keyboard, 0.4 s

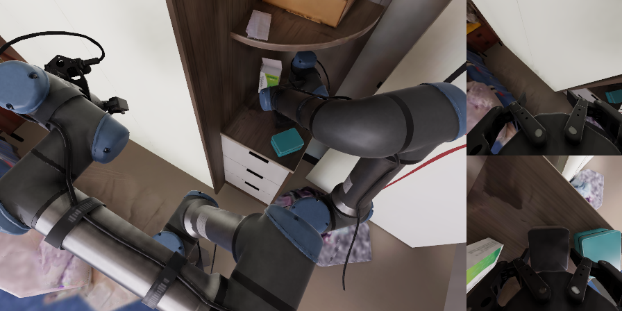R 244 902 634, 0 100 0, 16 0 -99, 88. L -351 548 378, -11 88 45, 96 -2 26, 87. Camera 1648, 0 91 42, 100 0 0

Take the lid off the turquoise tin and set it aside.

R> a5 r28 s27 k8 e3 j11 x42 L> d68 f50 w10 q1 j2 x27
